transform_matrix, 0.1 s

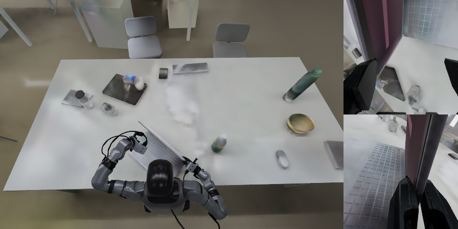R 195 -110 144, 68 72 -14, 70 -60 38, 8. L 281 155 255, 50 -26 -83, -64 53 -55, 78. Camera -83 -29 1189, 50 -1 -87, -1 -100 1
right matrix: -0.187 0.705 0.684 0.195 0.359 -0.599 0.715 -0.110 0.914 0.379 -0.141 0.144; gripper: 0.008
left matrix: -0.582 -0.644 0.497 0.281 -0.808 0.528 -0.261 0.155 -0.094 -0.553 -0.828 0.255; gripper: 0.078

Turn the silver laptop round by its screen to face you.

right matrix: -0.261 0.684 0.681 0.182 0.409 -0.561 0.720 -0.098 0.875 0.466 -0.133 0.138; gripper: 0.000
left matrix: -0.581 -0.647 0.494 0.281 -0.809 0.527 -0.262 0.155 -0.091 -0.552 -0.829 0.254; gripper: 0.079
